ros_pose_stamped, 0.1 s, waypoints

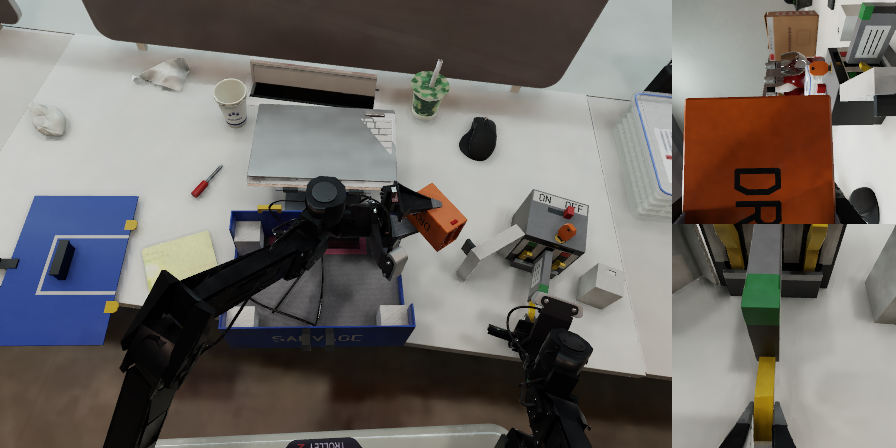R 246 -403 35, 75 -30 -58, -37 -93 0, 10. L 380 -189 209, 5 -100 0, -1 0 -100, 68. Camera 4 8 850, 49 -5 -87, -4 -100 4
right_pose: {position: {x: 0.2461, y: -0.4027, z: 0.0351}, orientation: {x: 0.874, y: -0.168, z: 0.448, w: 0.087}}
right_gripper: {position: 0.0097}
left_pose: {position: {x: 0.3795, y: -0.1890, z: 0.2094}, orientation: {x: -0.019, y: 0.708, z: -0.705, w: 0.014}}
left_gripper: {position: 0.0678}

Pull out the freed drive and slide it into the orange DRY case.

right_pose: {position: {x: 0.2326, y: -0.3971, z: 0.0361}, orientation: {x: 0.876, y: -0.168, z: 0.444, w: 0.085}}
right_gripper: {position: 0.0000}
left_pose: {position: {x: 0.3798, y: -0.1893, z: 0.2089}, orientation: {x: -0.017, y: 0.707, z: -0.707, w: 0.014}}
left_gripper: {position: 0.0270}
